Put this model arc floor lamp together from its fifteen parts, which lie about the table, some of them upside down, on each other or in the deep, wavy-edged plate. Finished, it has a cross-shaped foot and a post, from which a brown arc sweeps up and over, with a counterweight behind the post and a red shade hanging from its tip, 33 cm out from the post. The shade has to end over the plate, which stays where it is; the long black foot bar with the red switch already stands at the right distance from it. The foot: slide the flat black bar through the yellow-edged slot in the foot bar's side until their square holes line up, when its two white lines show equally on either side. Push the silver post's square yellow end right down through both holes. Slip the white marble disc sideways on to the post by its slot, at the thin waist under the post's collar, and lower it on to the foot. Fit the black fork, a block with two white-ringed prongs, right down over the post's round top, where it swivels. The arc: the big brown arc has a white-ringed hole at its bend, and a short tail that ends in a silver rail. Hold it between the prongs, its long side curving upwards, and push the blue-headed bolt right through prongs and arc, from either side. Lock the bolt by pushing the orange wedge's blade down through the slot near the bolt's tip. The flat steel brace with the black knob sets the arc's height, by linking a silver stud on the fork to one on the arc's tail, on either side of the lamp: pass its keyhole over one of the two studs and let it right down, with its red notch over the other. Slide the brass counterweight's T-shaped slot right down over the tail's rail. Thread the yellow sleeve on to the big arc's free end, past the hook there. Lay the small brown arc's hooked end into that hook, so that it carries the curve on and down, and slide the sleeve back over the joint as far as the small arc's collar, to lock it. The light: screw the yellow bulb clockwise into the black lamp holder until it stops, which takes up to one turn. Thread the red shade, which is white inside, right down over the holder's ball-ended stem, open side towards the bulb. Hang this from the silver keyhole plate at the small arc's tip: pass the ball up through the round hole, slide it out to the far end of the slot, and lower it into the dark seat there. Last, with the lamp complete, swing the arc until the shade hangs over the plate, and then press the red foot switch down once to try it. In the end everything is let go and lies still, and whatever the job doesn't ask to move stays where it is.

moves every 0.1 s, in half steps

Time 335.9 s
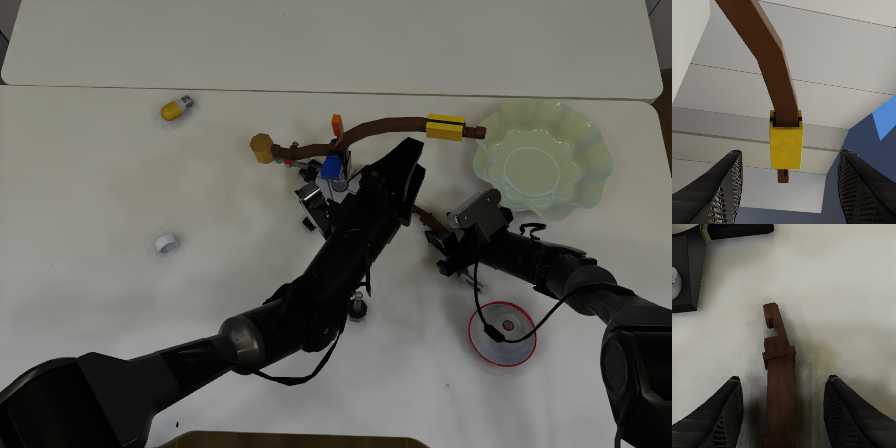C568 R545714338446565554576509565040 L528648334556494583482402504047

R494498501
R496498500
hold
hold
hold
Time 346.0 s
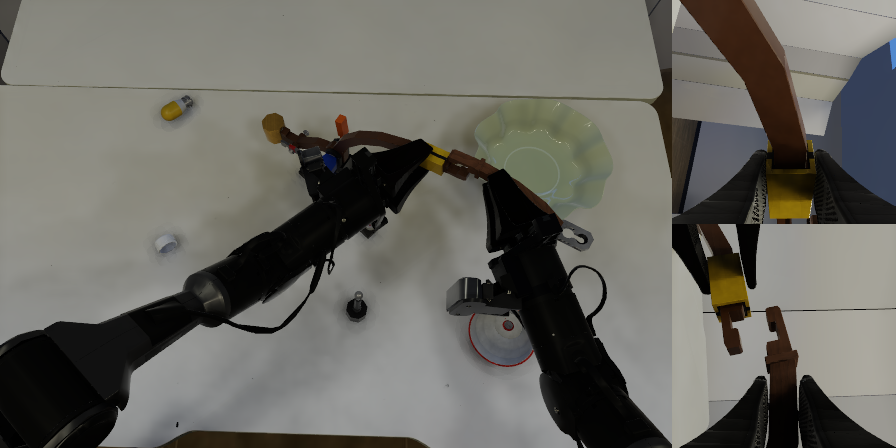C568 R546639321471495596503400495013 L531648334580493559484402509021

hold
hold
hold
R498504500
R498508500
R498512500
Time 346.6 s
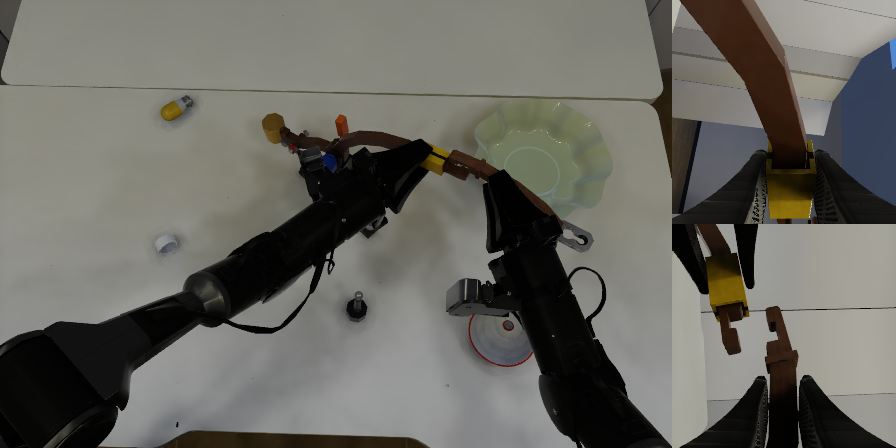C568 R546639321472494596503400494013 L531648334580493559484402509021

R500516502
R500518502
R500518502
R500518502
R500518502
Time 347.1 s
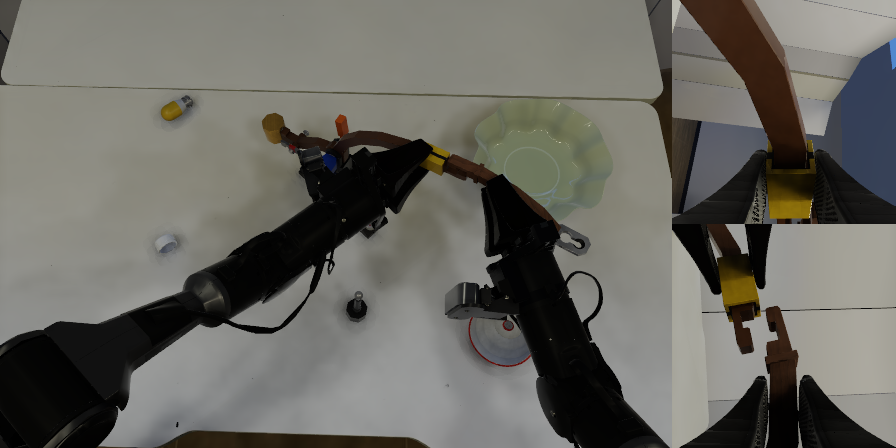C568 R546641321471493596503400494013 L531648334580493559484402509021

R500516502
R500512502
R500508502
R500506504
R500508504
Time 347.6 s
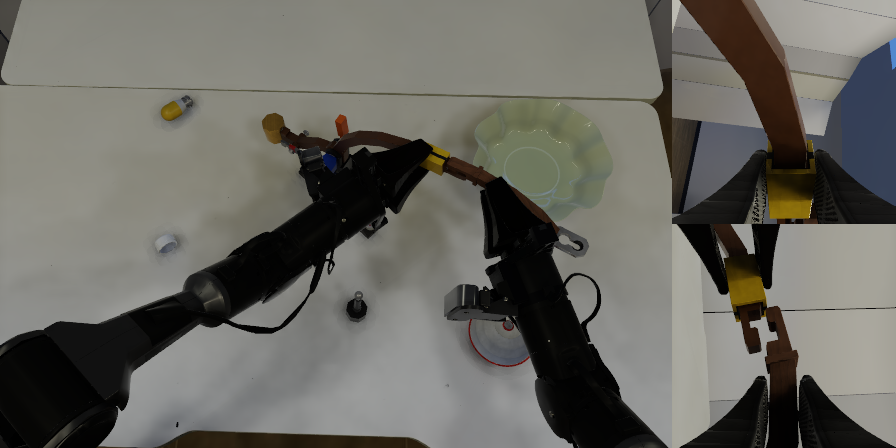C568 R546642320471494596503400494013 L531648334580493559484402509021

R498506502
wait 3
R502500500
R502498502498502500490
hold
hold
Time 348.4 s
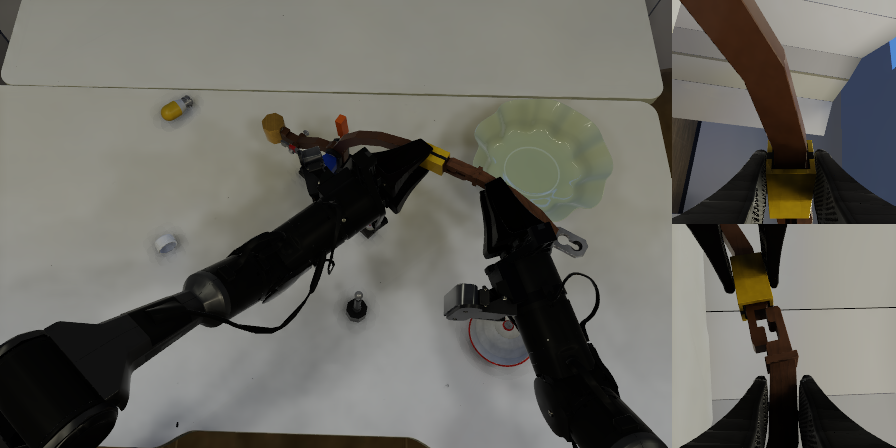C568 R546643321472495596503400495013 L531648334580493559484402509021

hold
hold
hold
R502494500
R500494500
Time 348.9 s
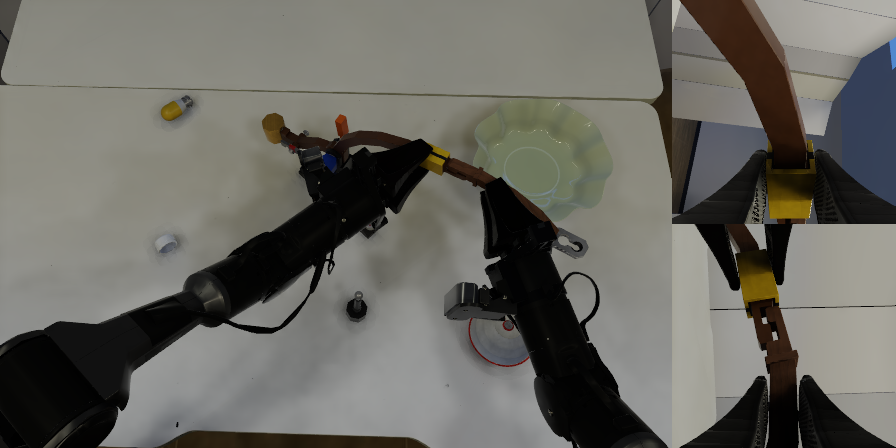C568 R546644321472496596503400497013 L531648334580493559484402509021

R500494498
R500494498
R500496498
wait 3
R500502500
R502504500
R502506500
R502508500
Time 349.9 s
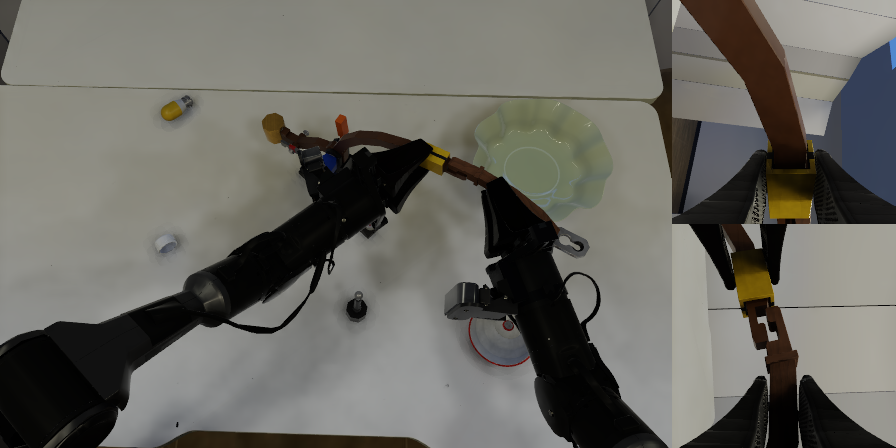C568 R547643321473495596503400496013 L531648334580493559484402509021

R502510500
R502512500
R502514500
R502516500
R502518500
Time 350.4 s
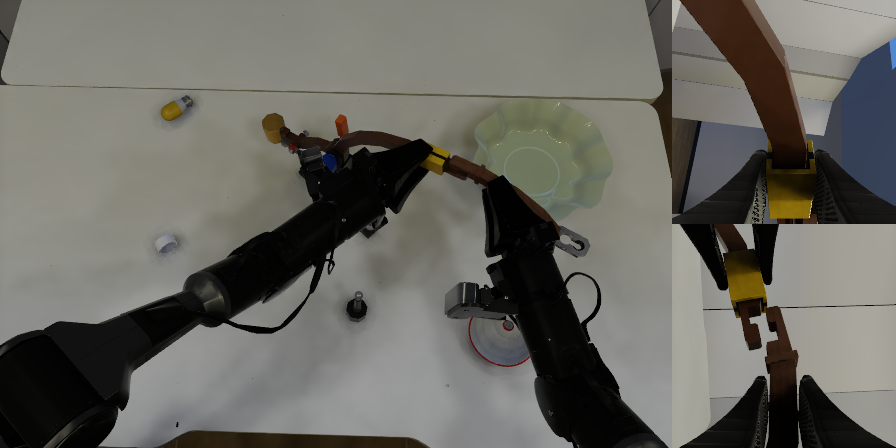C568 R547642321473494596503400494013 L531648334580493559484402509021

R502518500
R502518500
R502514500
R500510500
R500504500
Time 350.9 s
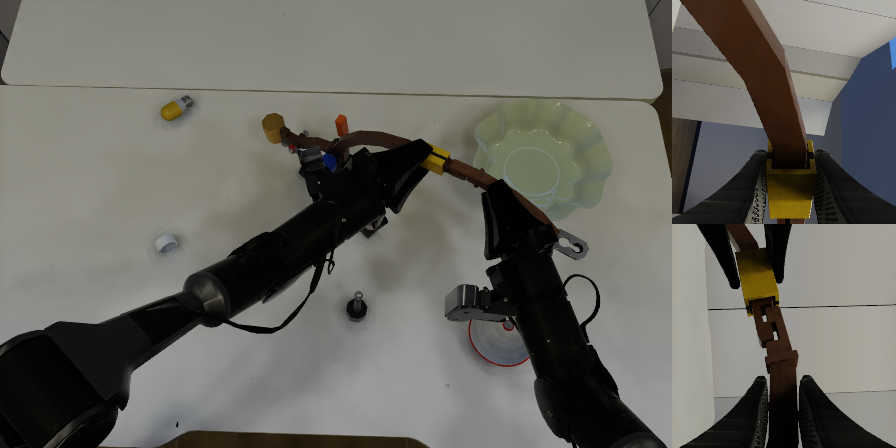C568 R547644321472495596503400495013 L531648334580493559484402509022

hold
hold
hold
R500502502500500500507 L500500500500500500507
hold
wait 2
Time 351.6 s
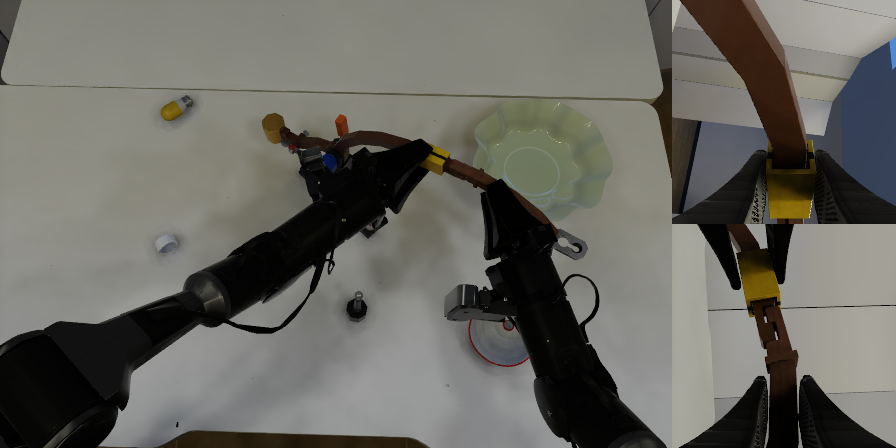C568 R547644321472495596503400495014 L531648334580493559484402509022

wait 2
R502502502
R502504500
R500506500 L502500498
R500506500 L506500495
R500506500 L509500493
L511498491
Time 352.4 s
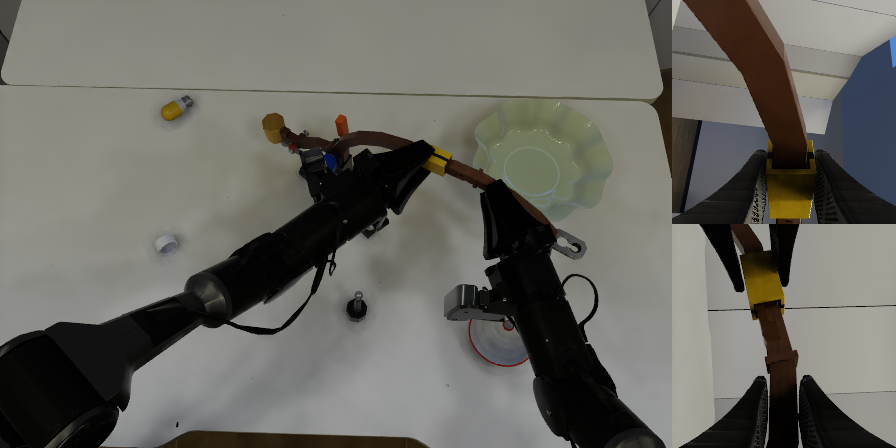C568 R547645321472494596503400495014 L532648334581493559485402509022

L511498491
L509500493
L511500493
L511498491
L513500491
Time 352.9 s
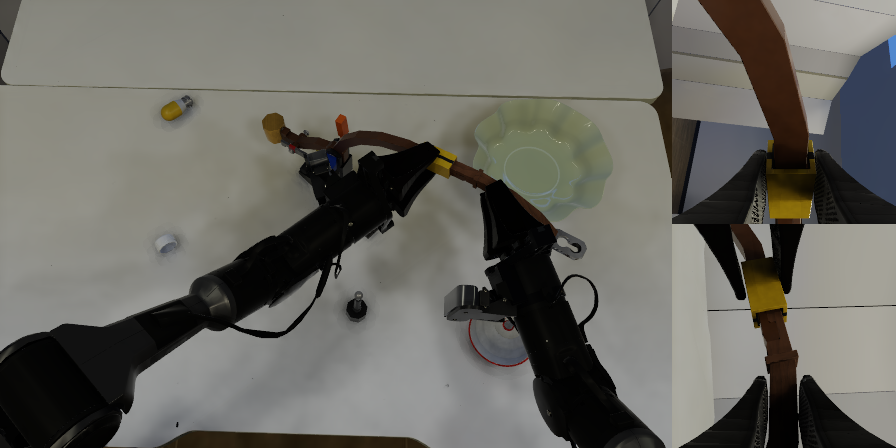C568 R547645321472494596503400495014 L533647333580492559484402508022

L513498489
L511500491
L507500493
L506500495
L504502496
L504502496
L504500496
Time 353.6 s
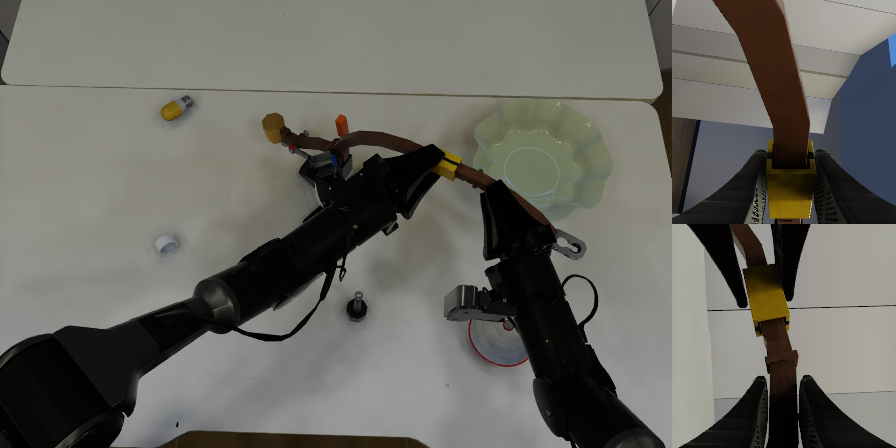C568 R547645321472494596503400495014 L534647332581492559484402508022

L504502496
hold
hold
hold
L506500495
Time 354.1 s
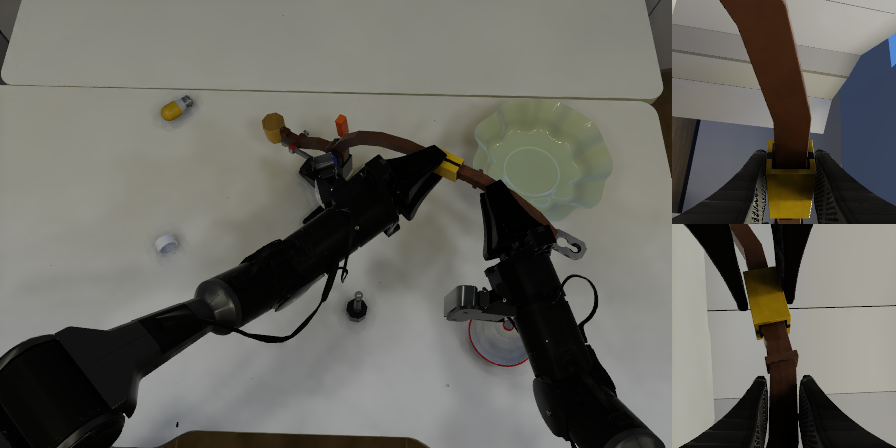C568 R547645321472494596503400495014 L535647332581492559484402509022

L509500493
L513498491
L513498491
L515498491
L515498491
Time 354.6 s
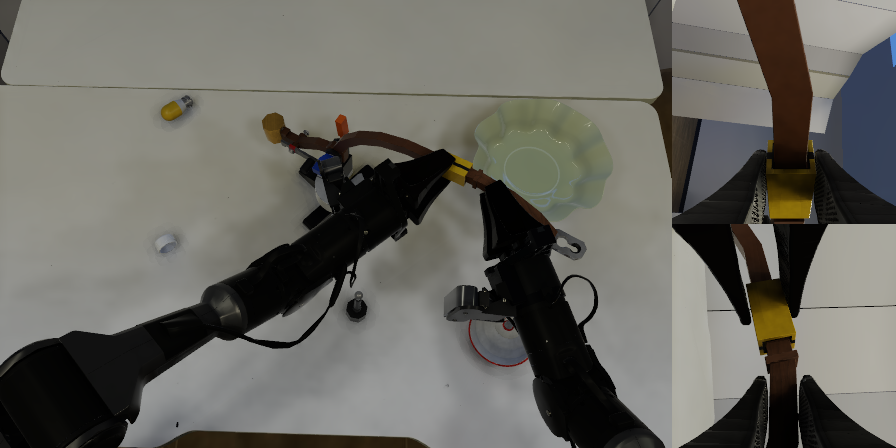C568 R547645321472494596503400495014 L537647330581493559485402509022

L515498491
L515498491
L511498493
L506500495
L506500497
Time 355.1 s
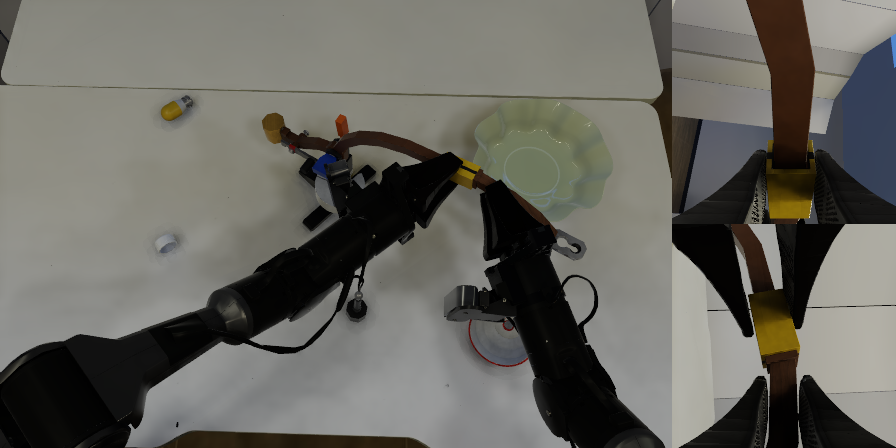C568 R547645321472494596504400495014 L539646329580493559485402509022

L506500497
L506500497
L506500497
L504500496
L504500496
L504500496
L502500498
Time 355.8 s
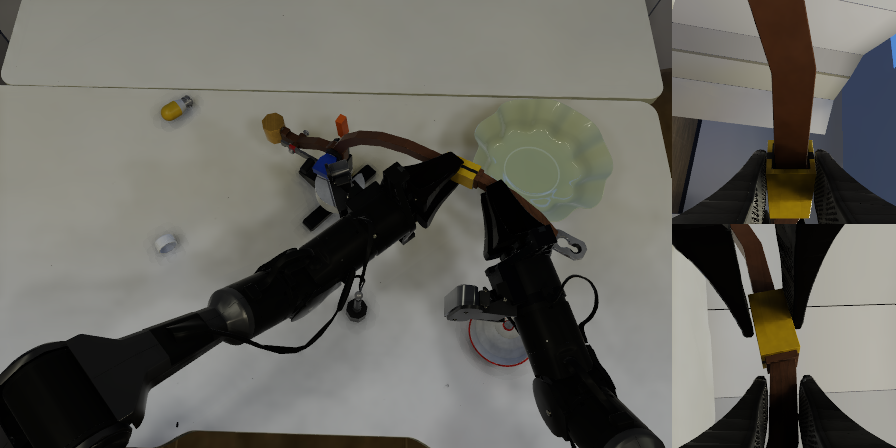C568 R547645321472494596504400495014 L539646329580493559485402509022

hold
hold
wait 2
R500500500500498500530 L502500498500500500530
R500500500500498500530 L502500498500500500530
R502496500502498500518 L498500502500500500518
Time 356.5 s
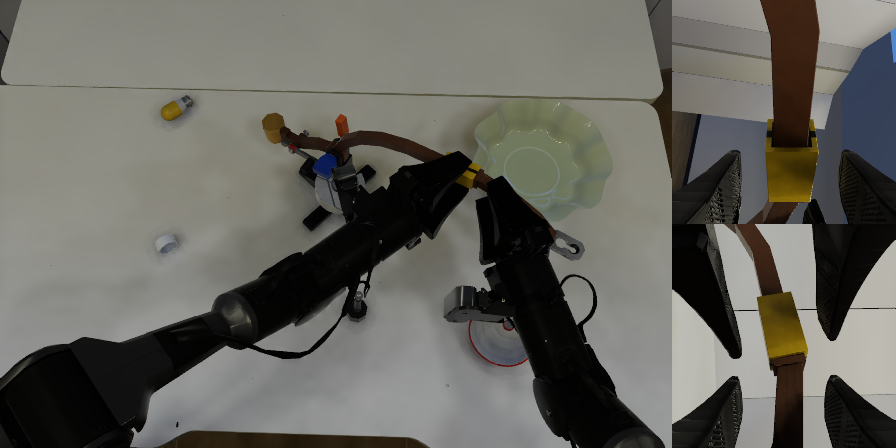C568 R546646321471496596502400496042 L541646327581493558484402509049

R504492500 L489504513
R504492500 L487504515
R502492500 L489504513
R500494500 L493504509
R500494500 L496504504
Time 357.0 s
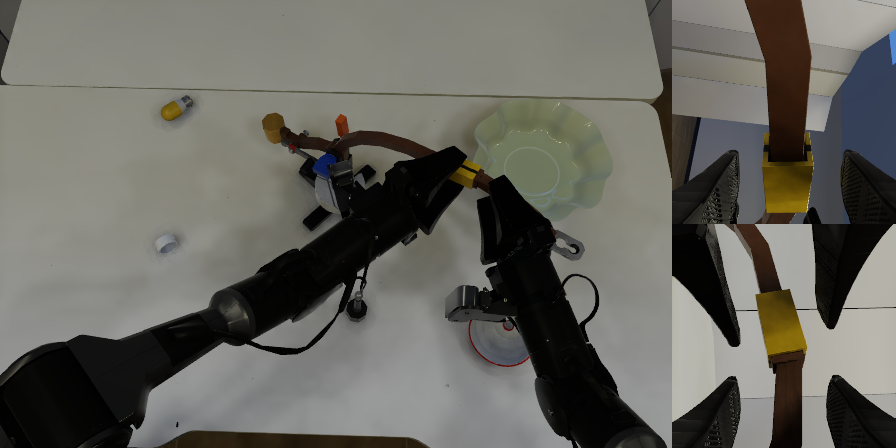C568 R547646321471495596503400496043 L539646328581492559484402509050

R500494500
hold
hold
hold
R508504473498500500500 L475506484500498502500
R513508447 L447510470500496504500
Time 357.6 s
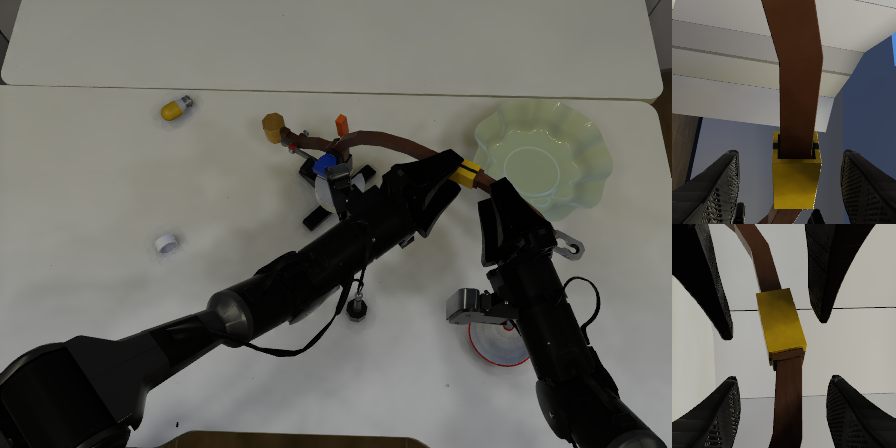C568 R547646320471495596503400496043 L539647328581493559485402510050

R520510426496500502500 L428506460502496504500
R513502447 L445492473506496501500
R500520472484498505500 L443492495509488511500
R489542493471498509500 L435500510512480523500
R484564497457498512492 L421510517513474535494
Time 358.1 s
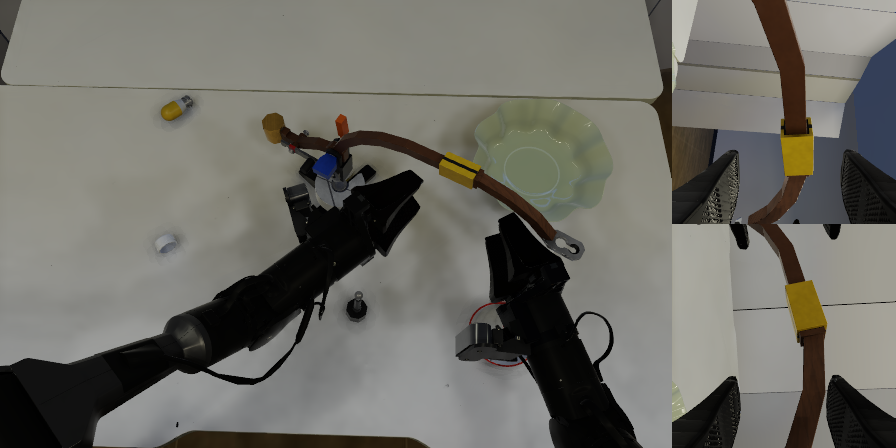C568 R549652311471505596506400507041 L525649323577498563494400504049

R480570498453498514492 L415520519512472541494
R476564500453500514495 L413528520510474545500
R474560502453500514500 L413532520508476547500
R474560502453500512500 L413534520504480548500
R472562500451502510500 L413536516504482550500
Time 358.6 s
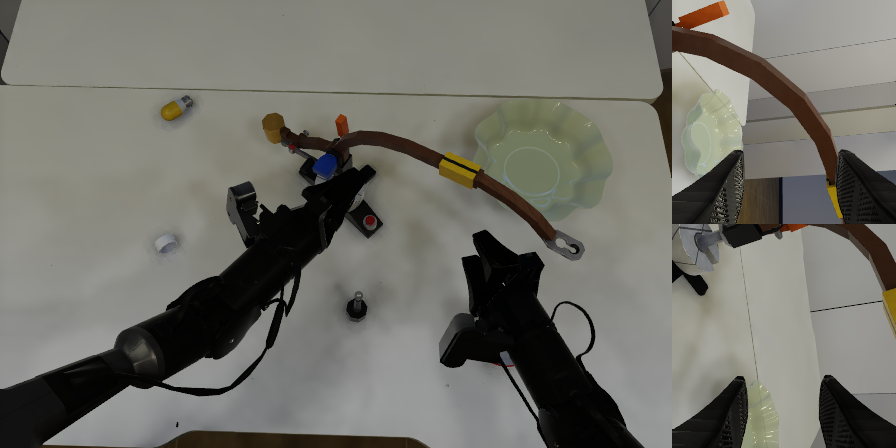C568 R545665311470532590515409538035 L508654328564515575524403498045

R478544498466500505500 L439526509501488534500
R476540496466500503500 L441526509501490534500
R473542494462502503500 L433530510499490538500
R478534496468502503500 L444524507499494532500
R473534494466502501500 L439526511497494534500
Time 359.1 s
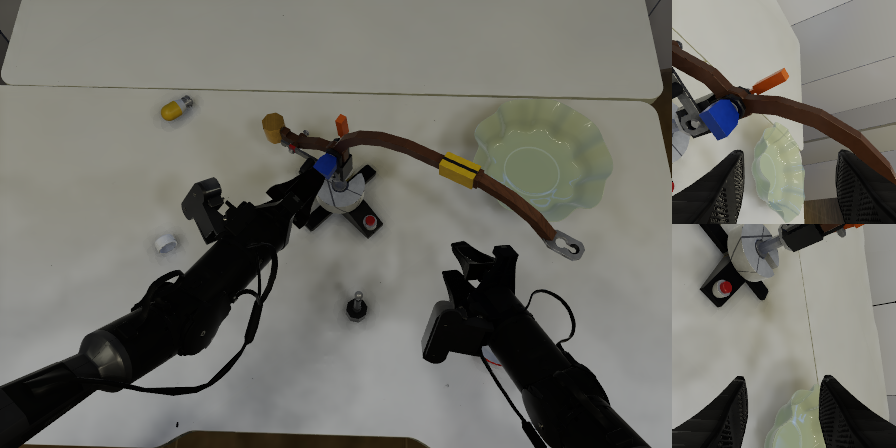C568 R541672310469550581517419556035 L496659330554527580545411500045

R467536495462502501500 L433530516497494538500
R471528494468502501500 L447524511499496532500
R469528493466502499500 L443526515497498534500
R463528491462502497500 L436526522495498539500
R469522493468502499500 L449520518495500533500
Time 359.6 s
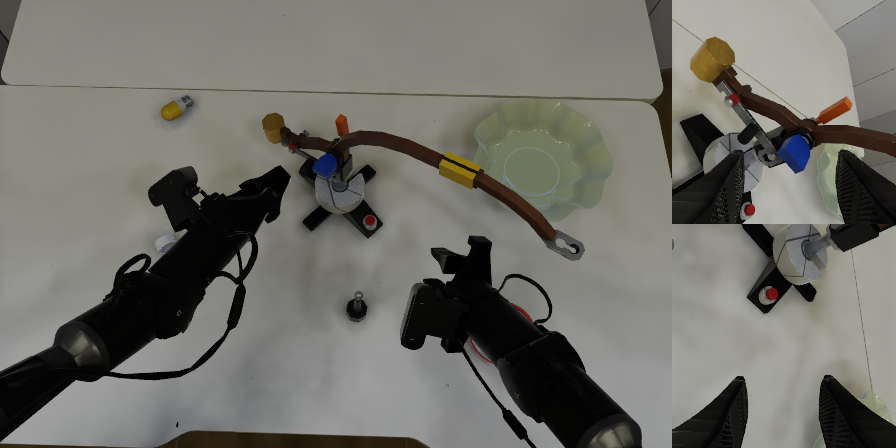C568 R535679310471568567519436574035 L482666335542541581567426502045

R467518491467502495500 L448516527497502532500
R461518489465502491500 L445516535497504534500
R465514491469504493500 L454514530497504530500
R465512489469502491500 L455520536495508533500
R461510489467502487500 L452524544493510533500
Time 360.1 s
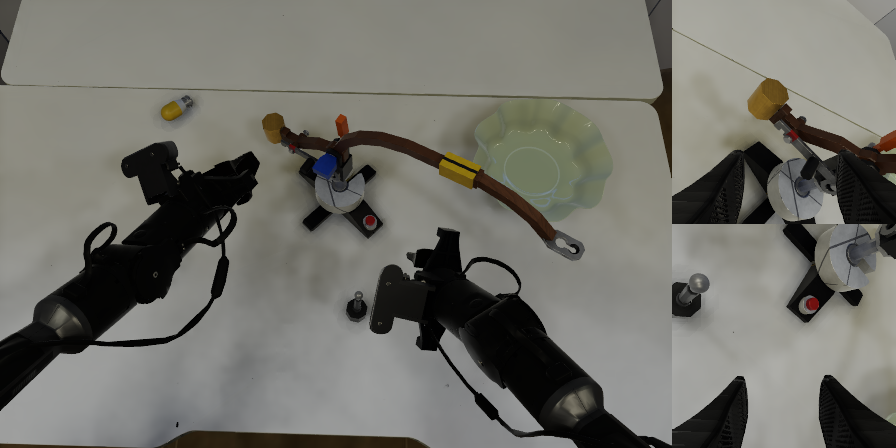C568 R528681309475582552518451586035 L472668342534550580581442502045

R463508491469502489500 L455522542493510531500
R461508487469502487500 L454522546495512533500
R459508486467502485500 L452522550495516533500
R459508486469504487500 L456522552495516531500
R460510483469504487500 L454522554494518529500
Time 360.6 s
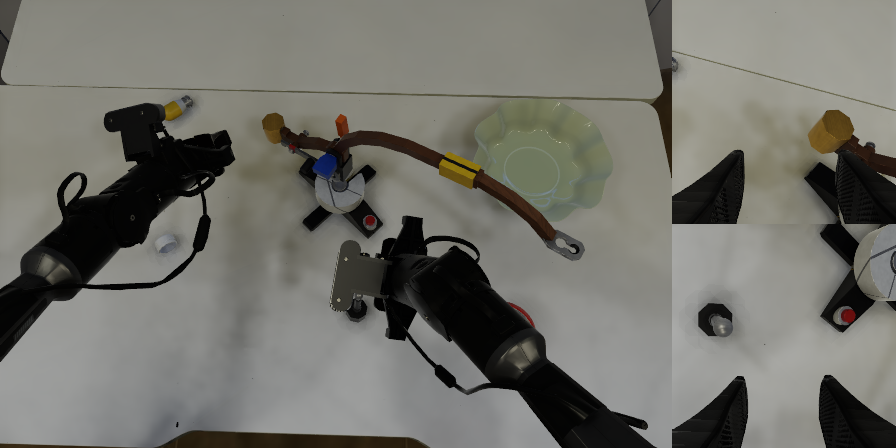C568 R520683309484592535517468593035 L461672354527559576592462496045

R460514479467506487500 L457524556492520527500
R462514477467506487500 L458524554492520527500
R468522473465510491500 L456528554492524527500
R473528468465512493500 L456530554494526527500
R477530468467512495500 L458530550494526527500
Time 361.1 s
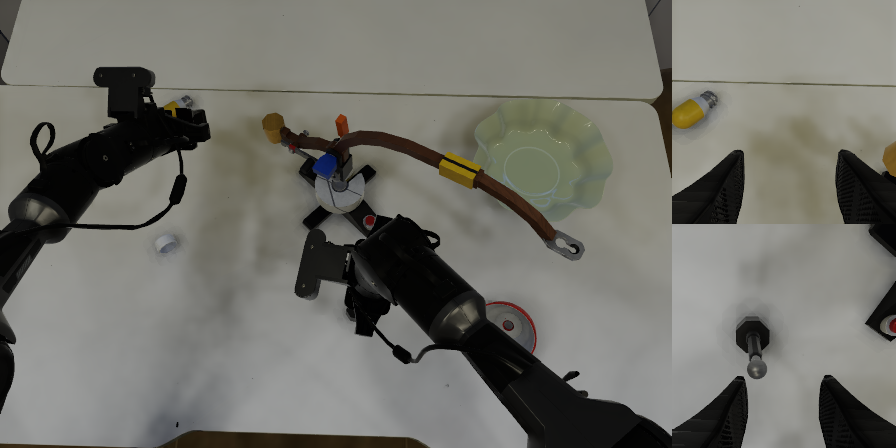C568 R513688306493598516521486597035 L450678367525566571597480484045

R484518475478506496500 L460534548494528523500
R490504483488502497500 L460536548494530523500
R493496487492500499500 L467532539496528520500
R495496488 L467536539496532518500
R495496488 L467542541498536520500
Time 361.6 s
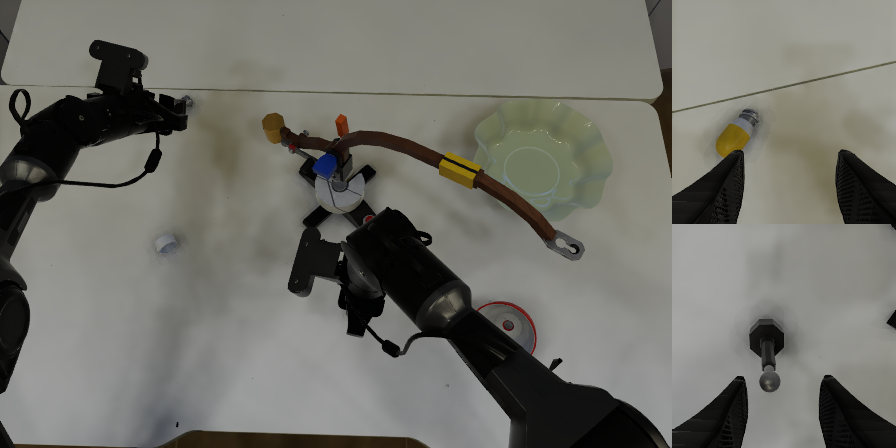C568 R512690305494599510524491597035 L441686377527571565594495466045

R495498488 L478534528497530514500
R495498490 L474538524497532514500
R497498494 L474540524497536514500
R498498496 L484530519499532510500
L485534513499530508500
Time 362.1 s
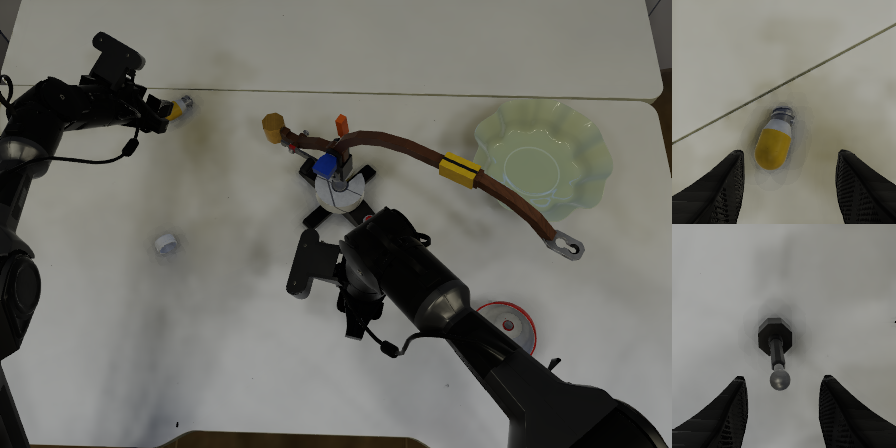C568 R512689304494600508525493597035 L434694384531575559585505448045

L491532509499530506500
L495530508501530506500
L500520502498522504500
L500514500498520502500
L502510500500518500500
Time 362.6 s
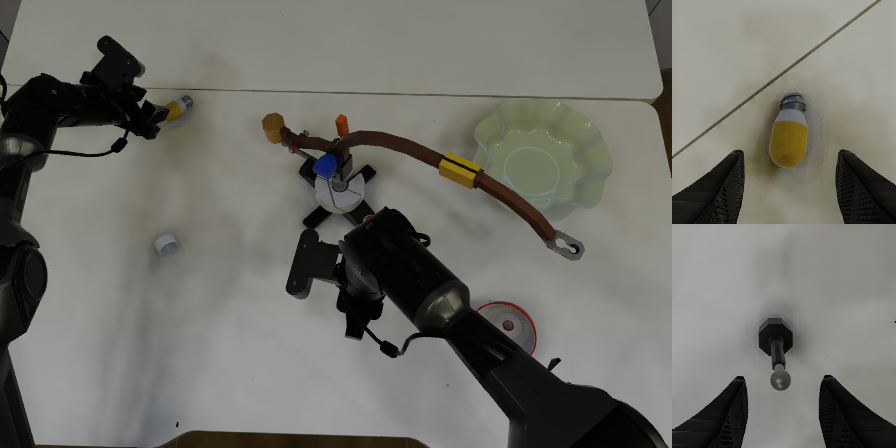C568 R512689304494600508524493597035 L431701386536576554575511435045

L500512498500518502500
L500512498500516500500
L502510498500516500500
L504510498500516498500
L504510498500516500500
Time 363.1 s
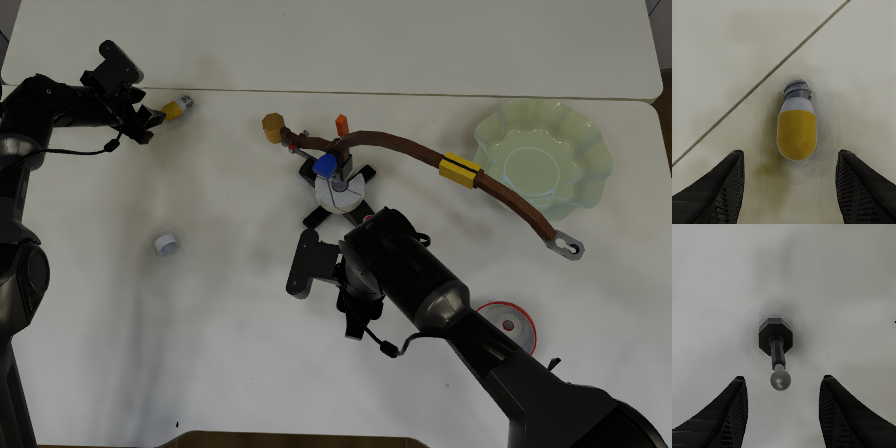C568 R512689304494600508524493597035 L429704387538577551568514428045

L506504495498512498500
L507498493498508496500
L509494493498504496500
L510494495
L510494495
L510494495
